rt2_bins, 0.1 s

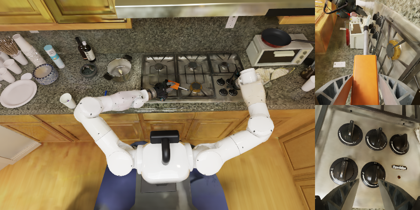R 547 -535 96, 44 -15 -88, 12 -97 23, 31. L 514 -78 174, 49 -84 -24, -14 19 -97, 35. Camera -160 18 1092, 49 1 -87, 0 -100 -2

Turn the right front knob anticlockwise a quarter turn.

0 130 118 121 131 136 118 161 133 122 126 141 111 123 193
